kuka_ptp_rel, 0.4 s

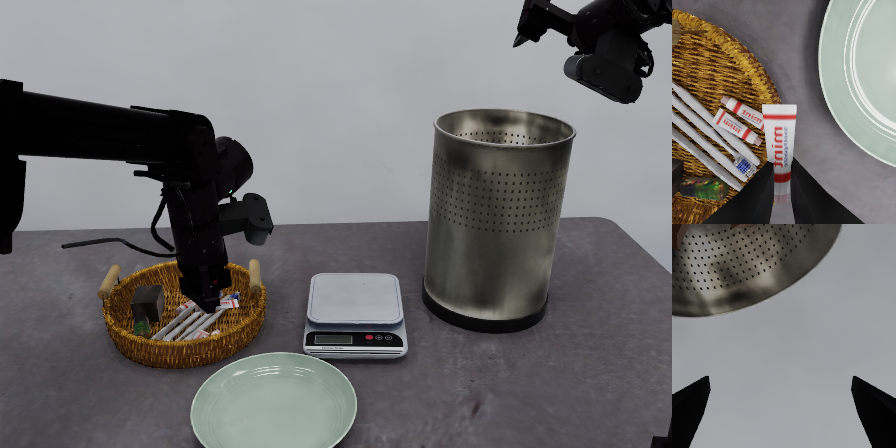R joints -5 95 116 -50 -20 -164, 463 -294 412, 84 27 -47, -5 91 41, 87. L joints -27 105 86 -60 -6 50, 355 148 114, 20 -1 -98, -95 -24 -19, 9. Camera -327 3 545, 91 -3 -42, -3 -100 0

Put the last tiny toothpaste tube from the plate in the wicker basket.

R: GRIP(87.8)
L: PTP_REL {A1 3.80, A2 11.12, A3 13.97, A4 -4.94, A5 1.32, A6 5.99}
L: GRIP(0.0)
